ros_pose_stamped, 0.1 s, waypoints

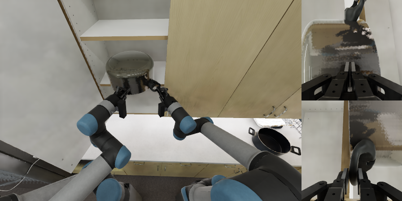R 469 7 660, 91 42 0, 0 0 100, 13. L 421 191 710, 89 -42 -18, -16 9 -98, 1. Camera -83 62 1161, 68 0 -73, -3 -100 -2
right_pose: {position: {x: 0.4690, y: 0.0075, z: 0.6600}, orientation: {x: 0.382, y: 0.596, z: 0.594, w: 0.382}}
right_gripper: {position: 0.0133}
left_pose: {position: {x: 0.4210, y: 0.1909, z: 0.7103}, orientation: {x: -0.408, y: 0.650, z: -0.538, w: 0.348}}
left_gripper: {position: 0.0010}

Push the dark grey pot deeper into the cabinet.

right_pose: {position: {x: 0.4726, y: 0.0080, z: 0.6599}, orientation: {x: 0.382, y: 0.596, z: 0.593, w: 0.383}}
right_gripper: {position: 0.0005}
left_pose: {position: {x: 0.4253, y: 0.1916, z: 0.7121}, orientation: {x: -0.413, y: 0.648, z: -0.537, w: 0.349}}
left_gripper: {position: 0.0000}
